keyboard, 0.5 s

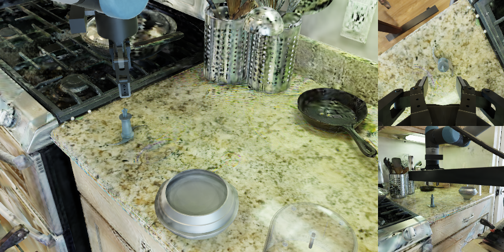R -131 410 695, 0 100 0, -18 0 98, 45. Camera 552, 0 60 80, 100 0 0

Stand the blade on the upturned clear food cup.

-
